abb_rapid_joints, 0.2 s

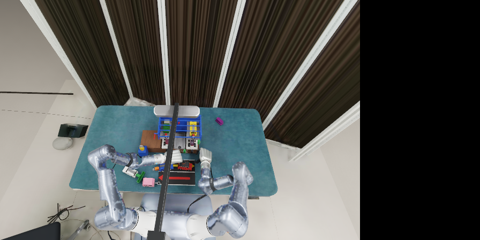R joints 58 -97 16 -102 -12 86 -31, 423 -119 76, 16 73 -67, 98 -21 1, 44, tips -24 93 114, -39 129 134, -34 77 77, -48 82 64, -65 80 58. L joints -76 -73 2 -95 86 39 9, 349 12 115, -13 -10 -99, 32 -95 5, 80, tips -3 80 133, 10 148 148, 13 82 72, 32 78 72, 49 80 66. Camera -93 -35 1273, 56 3 -82, 5 -100 0
T_ROB_R: MoveAbsJ [57.8,-96.7,16.3,-102.2,-11.9,86.2,-31.0], vmax, fine, tool0;
T_ROB_R: g_MoveTo 44.4;
T_ROB_R: Set_thumb [-23.8,92.6,113.6];
T_ROB_R: Set_index [-39.3,128.6,134.0];
T_ROB_R: Set_middle [-34.3,77.5,77.0];
T_ROB_R: Set_ring [-47.6,81.6,64.5];
T_ROB_R: Set_little [-65.2,80.3,58.1];
T_ROB_L: MoveAbsJ [-76.2,-72.8,1.9,-94.9,86.2,39.2,9.2], vmax, fine, tool0;
T_ROB_L: g_MoveTo 80.0;
T_ROB_L: Set_thumb [-3.4,80.4,133.4];
T_ROB_L: Set_index [9.9,147.8,148.1];
T_ROB_L: Set_middle [13.1,81.7,71.5];
T_ROB_L: Set_ring [32.4,78.5,72.2];
T_ROB_L: Set_little [49.3,80.1,65.6];

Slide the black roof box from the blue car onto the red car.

T_ROB_R: g_MoveTo 50.9;
T_ROB_R: Set_thumb [-23.7,92.9,113.2];
T_ROB_R: Set_index [-39.3,128.2,133.9];
T_ROB_L: MoveAbsJ [-81.3,-75.9,5.9,-83.2,102.0,43.6,-4.4], vmax, fine, tool0;
T_ROB_L: g_MoveTo 87.5;
T_ROB_L: Set_thumb [-3.4,81.1,132.9];
T_ROB_L: Set_index [10.0,146.9,148.2];
